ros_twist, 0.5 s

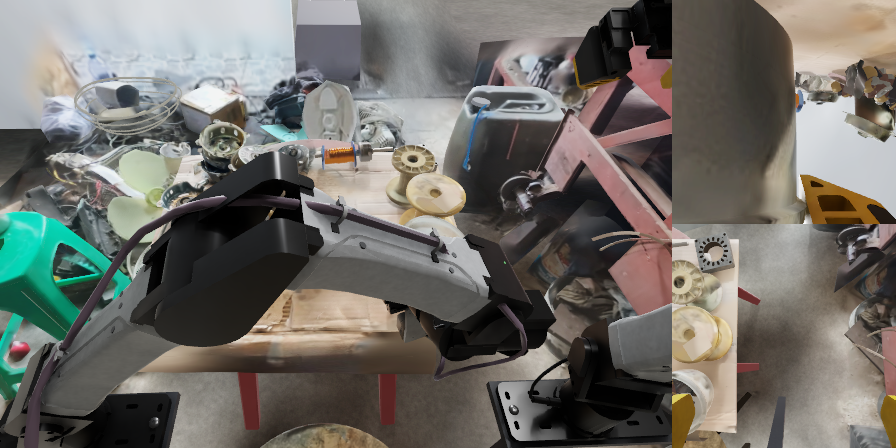R 275 -351 321, 48 1 -88, 1 -100 -1, 94. L 197 -94 89, 88 20 -42, -26 96 -9, 9. Camera -150 11 551, 67 -3 -75, -4 -100 1

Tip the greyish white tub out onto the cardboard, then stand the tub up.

right_twist: {linear: {x: 0.000, y: 0.000, z: 0.000}, angular: {x: 0.00, y: 0.00, z: 0.00}}
right_gripper: {position: 0.094}
left_twist: {linear: {x: 0.014, y: 0.060, z: 0.042}, angular: {x: -0.24, y: 0.61, z: 0.29}}
left_gripper: {position: 0.000}
